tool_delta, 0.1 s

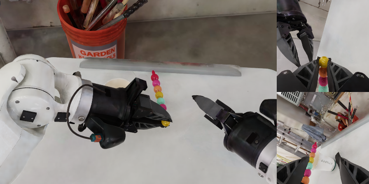R 120 616 359, -57 31 76, 55 83 7, 43. L 44 621 327, 86 50 6, -48 85 -22, 12. Camera 777, 0 85 53, 100 0 0

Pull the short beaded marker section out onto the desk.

R490490505499497503499 L505503504497503508488
